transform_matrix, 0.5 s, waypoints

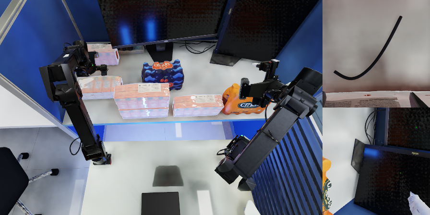R 211 -324 319, 85 15 -50, 50 8 86, 87. L 446 378 59, 30 -1 -95, 2 -100 2, 84. Camera -181 38 828, 47 -2 -88, -3 -100 1
right matrix: -0.169 0.498 0.851 0.211 0.986 0.083 0.147 -0.324 0.003 0.863 -0.505 0.319; gripper: 0.087
left matrix: 0.953 0.023 0.303 0.446 0.027 -1.000 -0.010 0.378 0.303 0.018 -0.953 0.059; gripper: 0.084

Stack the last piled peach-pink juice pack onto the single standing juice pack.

right matrix: -0.170 0.498 0.850 0.211 0.985 0.083 0.148 -0.324 0.003 0.863 -0.505 0.320; gripper: 0.088
left matrix: 0.971 -0.054 0.235 0.372 -0.049 -0.998 -0.029 0.376 0.236 0.017 -0.972 0.049; gripper: 0.085
